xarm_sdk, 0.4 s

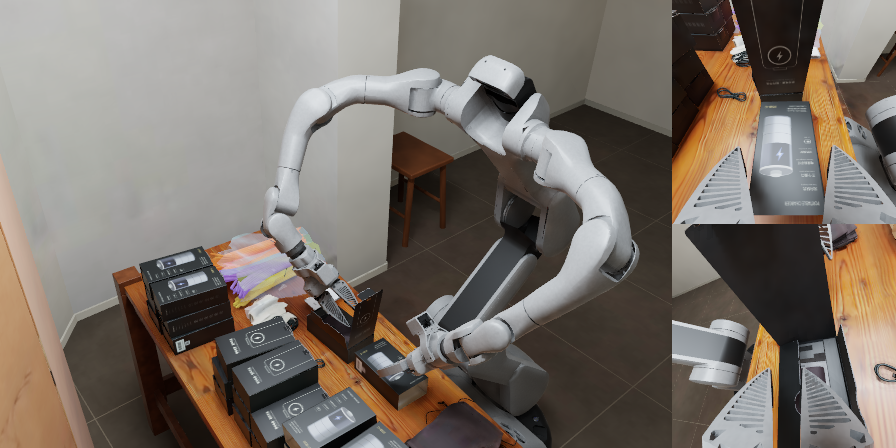R 362 -103 92, -38 51 -77, 92 9 -39, 38. L 363 110 96, 2 -66 -75, -100 -4 0, 113. Base. Head 0 49. Camera 1181 1017 1353, -47 -68 -56, -83 57 0
right.set_servo_cartesian([361.7, -103.1, 92.1, -153.3, -30.4, 81.5])
right.set_gripper_position(270)
left.set_servo_cartesian([363.3, 110.4, 95.8, -180.0, -41.6, -87.9])
left.set_gripper_position(801)
base.move(0.0, 0.0, 0.0)
head.move(0.0, 49.1)

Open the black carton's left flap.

right.set_servo_cartesian([347.8, -104.6, 106.4, -153.3, -30.2, 81.5])
right.set_gripper_position(276)
left.set_servo_cartesian([363.0, 110.4, 95.7, -180.0, -41.6, -88.0])
left.set_gripper_position(811)
base.move(-0.1, 0.0, 0.0)
head.move(0.0, 49.0)
